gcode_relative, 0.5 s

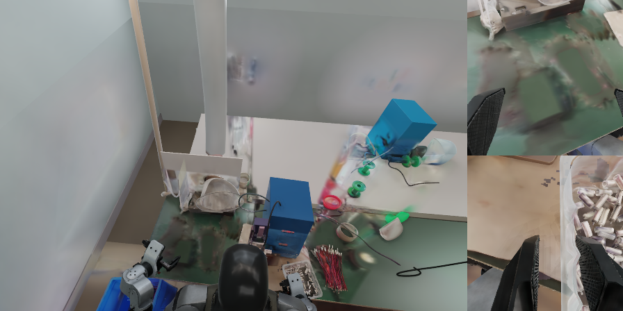R 127 -191 26, 63 21 -74, 31 -95 -1, 26. L 163 269 188, 73 -36 -59, -41 -91 5, 82. Camera -101 33 1047, 66 4 -75, 9 -100 3

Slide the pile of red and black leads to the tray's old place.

T1 G91 G1 X-0.4 Y0.5 Z23.3 A0.0 B0.0 C0.0 S25.9
